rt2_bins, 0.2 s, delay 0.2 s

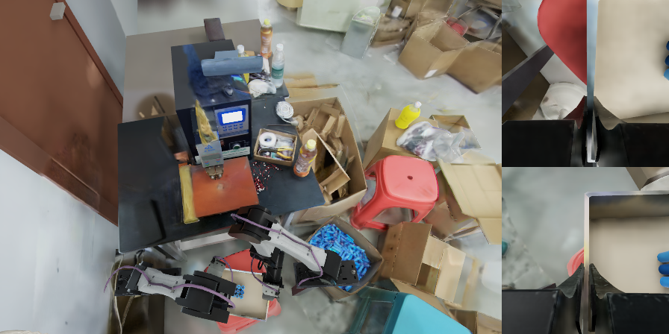R -50 -113 -198, -83 20 -52, 23 97 1, 5. L -21 126 -212, 33 -13 -94, -41 -91 -2, 5. Camera -116 -46 951, 50 -1 -87, -4 -100 -1

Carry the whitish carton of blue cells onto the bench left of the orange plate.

0 128 127 127 128 126 129 255 130 128 129 128 125 127 255
